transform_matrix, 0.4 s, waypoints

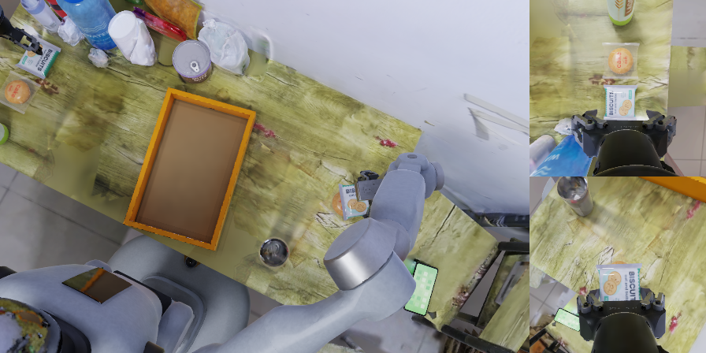R 483 -378 87, -9 13 -99, 83 56 0, 80. L 457 579 94, 0 0 -100, -1 100 0, 101. Camera 258 -224 1383, 13 7 -99, 44 -90 0
right matrix: -0.552 0.829 -0.091 0.483 0.818 0.560 0.135 -0.378 0.163 0.000 -0.987 0.087; gripper: 0.080
left matrix: -1.000 -0.007 -0.002 0.457 -0.007 1.000 -0.003 0.579 0.002 -0.003 -1.000 0.094; gripper: 0.101

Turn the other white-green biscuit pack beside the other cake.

right matrix: -0.838 0.525 -0.151 0.439 0.517 0.851 0.089 -0.368 0.175 -0.003 -0.985 0.086; gripper: 0.074
left matrix: -1.000 -0.007 -0.002 0.457 -0.007 1.000 -0.004 0.579 0.002 -0.004 -1.000 0.094; gripper: 0.102
